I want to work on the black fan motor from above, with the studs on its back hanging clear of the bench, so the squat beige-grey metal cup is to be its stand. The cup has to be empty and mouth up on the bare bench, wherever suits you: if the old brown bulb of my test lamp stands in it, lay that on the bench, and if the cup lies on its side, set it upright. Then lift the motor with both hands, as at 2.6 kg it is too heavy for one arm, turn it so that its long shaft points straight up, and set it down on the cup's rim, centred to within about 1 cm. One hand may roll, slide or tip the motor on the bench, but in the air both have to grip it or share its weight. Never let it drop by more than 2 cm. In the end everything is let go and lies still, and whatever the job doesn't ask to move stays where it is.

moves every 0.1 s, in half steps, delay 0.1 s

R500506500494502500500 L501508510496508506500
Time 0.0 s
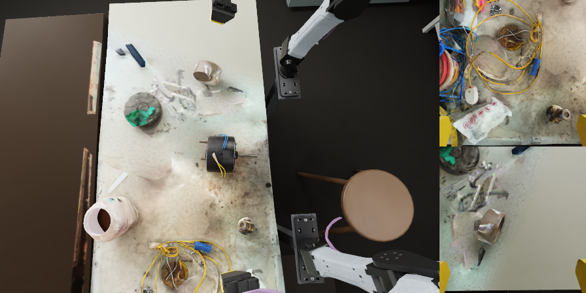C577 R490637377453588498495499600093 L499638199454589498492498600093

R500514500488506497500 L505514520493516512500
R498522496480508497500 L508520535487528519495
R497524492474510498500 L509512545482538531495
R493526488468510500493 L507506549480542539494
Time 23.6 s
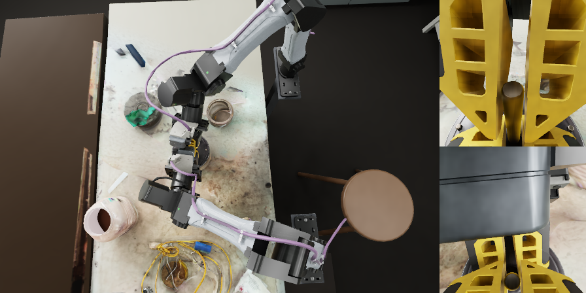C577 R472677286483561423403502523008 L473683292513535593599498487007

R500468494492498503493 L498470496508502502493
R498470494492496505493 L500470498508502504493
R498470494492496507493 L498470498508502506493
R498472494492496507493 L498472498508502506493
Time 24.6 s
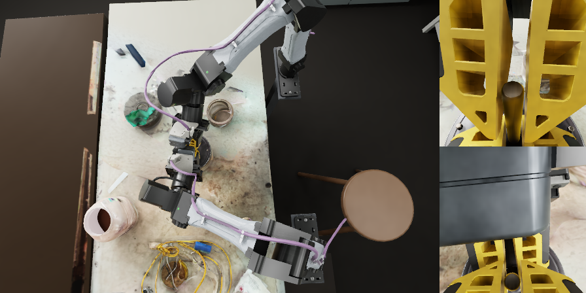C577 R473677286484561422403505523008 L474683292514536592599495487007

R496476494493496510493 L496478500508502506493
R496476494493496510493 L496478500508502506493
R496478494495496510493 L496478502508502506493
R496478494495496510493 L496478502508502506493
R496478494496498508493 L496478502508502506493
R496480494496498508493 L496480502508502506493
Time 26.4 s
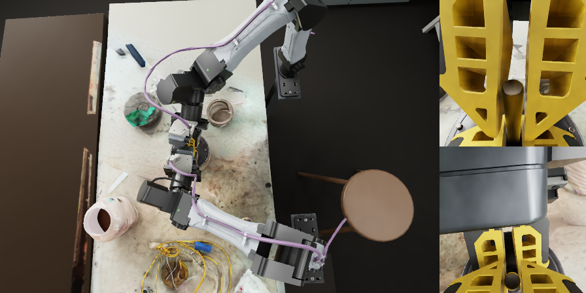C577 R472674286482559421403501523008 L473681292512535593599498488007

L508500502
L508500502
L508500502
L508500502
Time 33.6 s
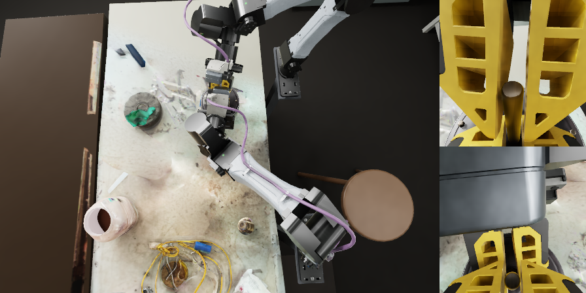C577 R495665323482559421403503523008 L496672329512534593599497488007

R502514496 L500520496
R504514496 L502518498
R506514498 L504518498
R506514498 L504518498
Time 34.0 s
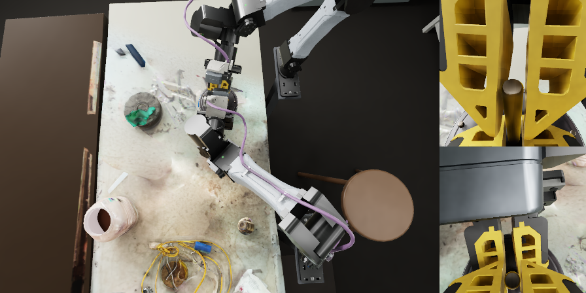C577 R495665323482557420403500523008 L496672329512532594599500488007

R506514500 L506516498
R506512500 L506516498
R506512500 L504516498
R506512500 L504516498
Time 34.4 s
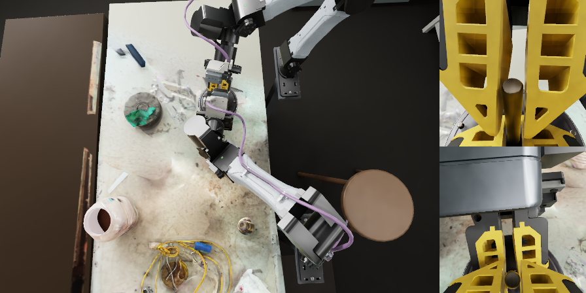C577 R495665323482556419403500522008 L496672329512531594599500487007

R506512500 L504516498
R506512500 L504516498
R506514500 L504516498
R506514500 L504516498
R506512500 L504516498
R506512500 L504516498
R506512500 L504514498
R506512500 L504514498
R506512500 L504514500
R506512500 L504514498
R506512500 L504514498
R506512500504500496531 L504514498496500498530
R506514500504500496531 L504514498496500498530
R510522507508502493522 L502508498496500496522
R519546517517508479500 L494498496496494494500
R521554519522508473500 L494492498498494494500
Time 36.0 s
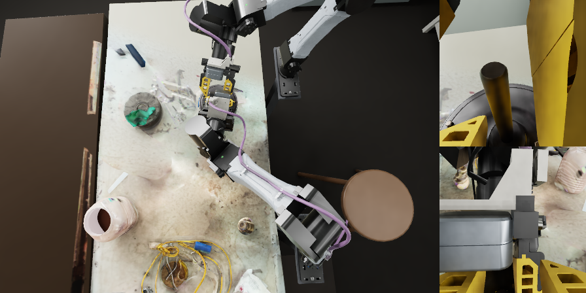C577 R492660320480547414402492519037 L497675329514533594599501485036

R523554519522508473500 L494488498500496494500
R526540538522510473500 L492480475500496496500
R529526556520510475500 L489470451
R529508576519512477513 L488462427494498498514
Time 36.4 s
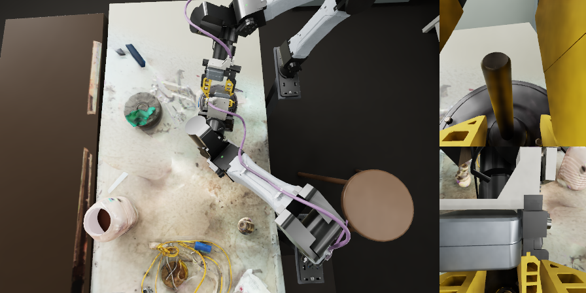C577 R494661321481549415402495519037 L497676328514533593599500485037

R529490588517514481513 L488450405490500499514
R537484578515510483507 L488444409488500503507
R547488575515508481522 L489436411489502509521
R554488567513508479522 L495428424491504513521
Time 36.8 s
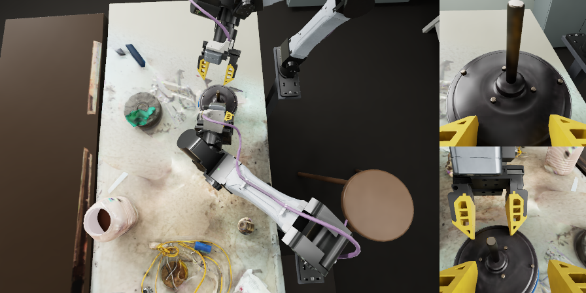C577 R492658333475554419404494526055 L495676316514542590599492488055

R552488561511508479511 L490420431493506516511
R553492551509508479500 L485410443499506520500
R550498535507504478500 L484410461503506522500
R548500529507504478512 L488412467505504522512
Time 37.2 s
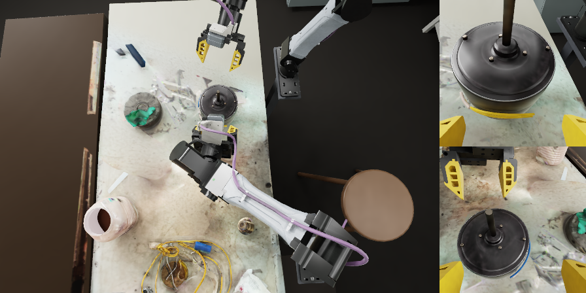C577 R494655342471557423405493531071 L495676306516551585599488488071

R545500525505504480512 L486416471507504522512
R541498525505504480507 L482416473509502523507
R541500523505504480500 L478416475508500525500
R539498520505504480500 L477414479510500525500
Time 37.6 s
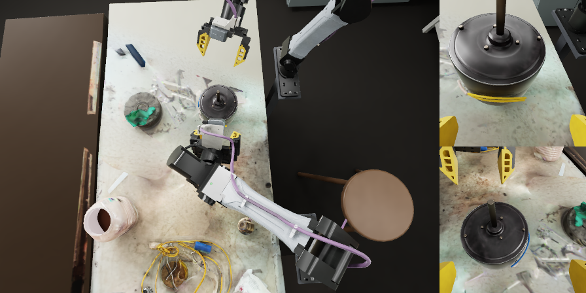C577 R495654346470558424406493532083 L496674302519554582598486487083

R539502520505504478500 L477414481510502527500
R539502520505504478500 L475414478508500527500
R537504516503504478500 L475418482510500527500
R535508512503504476500 L477422487510500525500
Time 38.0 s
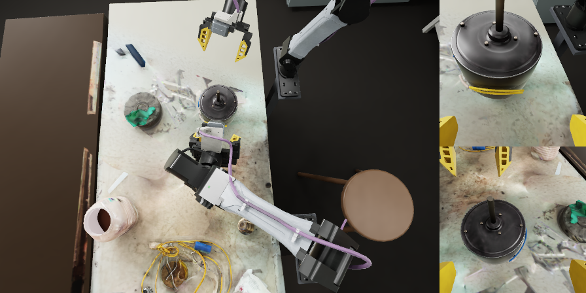C577 R496652348468558425406492533084 L496673299519556581598486486083

R534510508503502476500 L478426493512500525500
R534510506503502476500 L476424495512498527500
R532510506503502476500 L476426497512498527500
R532512506503504476500 L476426497512498527500
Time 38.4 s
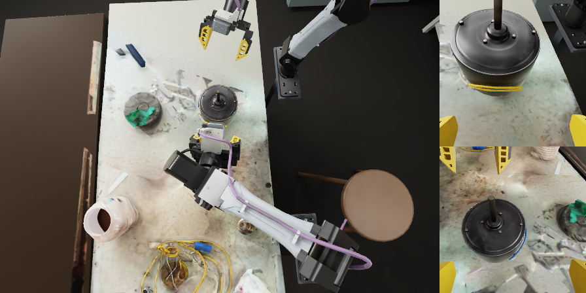C577 R497652349468558425406492533084 L496672298519557580598487486083

R530512506501504478500 L478432499513498523500
R528512504501502480500 L486454499509500515500
R524510499499500482500 L492484502504500506500
R518506497499500486500 L496504502
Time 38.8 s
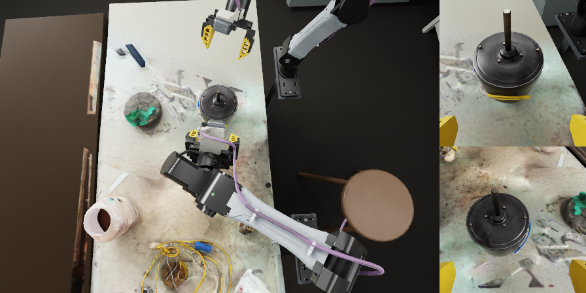C577 R499652350470561427406496535084 L493662298513554583599498486083

R512504497499500490500 L498508502
R506502496 L498508502
L498508502
L498508502
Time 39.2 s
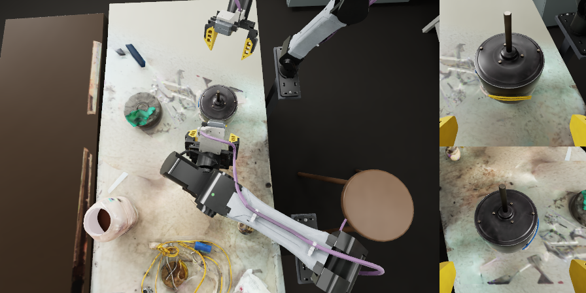C577 R501653350473563427406500535084 L493662298513554583599498486083

L498508502
L498508502
L498508502
L498508502
L500508502
L500508502
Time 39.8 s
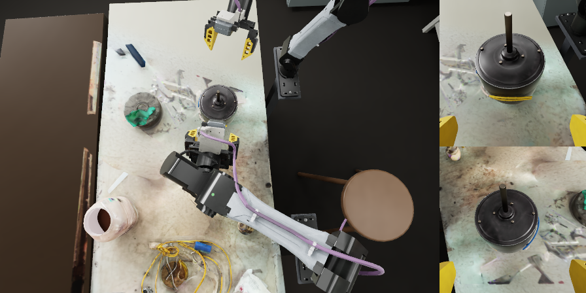C577 R501653350473563427406501535084 L493662298512554583599499486083

L500508500
L500508500
L502506500
hold
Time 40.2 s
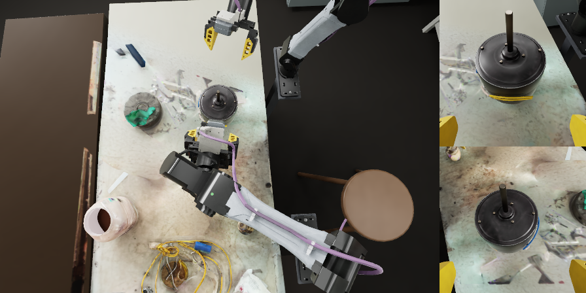C577 R501653350473563427406501535084 L492663298513554583599499486083

hold
hold
hold
hold
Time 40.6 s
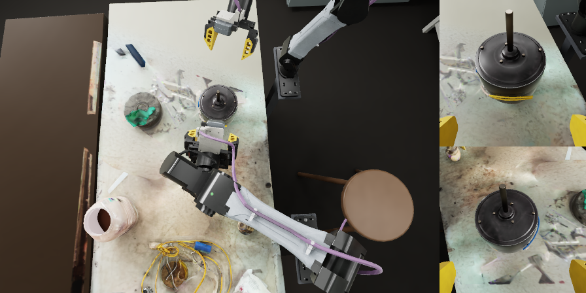C577 R501653350473563427406501535084 L492663298513554583599499486083

hold
hold
hold
hold
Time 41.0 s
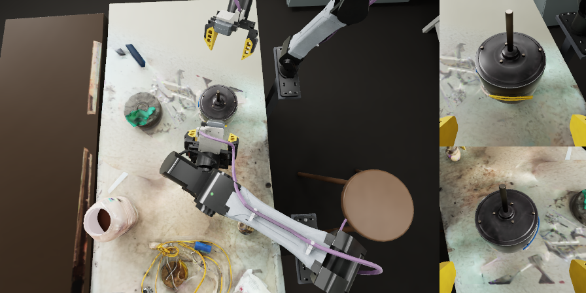C577 R501653350473563427406501535084 L492663298513554583599499486083

done
